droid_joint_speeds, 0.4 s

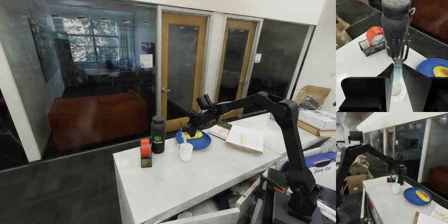R joints -18 116 84 -12 -22 -21, 531 -108 184, 75 15 -65, 20 -98 1, 12. Camera 185 596 622, 50 -77 -39, -84 -55 3

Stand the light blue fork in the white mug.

[-0.01, 0.06, -0.19, 0.25, -0.01, -0.01, 1.00]
